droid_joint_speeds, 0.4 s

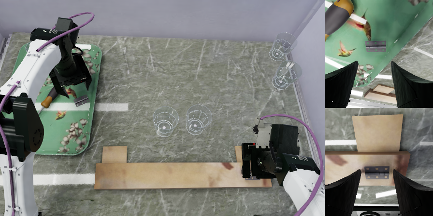R joints -9 63 32 -37 -3 -8, 194 -330 37, 36 0 -93, 1 -100 0, 61. L joints -8 133 120 -69 -5 -34, 451 245 71, 14 8 -99, 45 -89 0, 62. Camera -5 3 856, 45 -5 -89, -1 -100 6

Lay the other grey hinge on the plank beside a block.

[-0.01, -0.17, 0.00, -0.01, -0.01, -0.01, 0.28, 0.01, 0.03, -0.31, 0.33, -0.01, -0.06, 0.27]
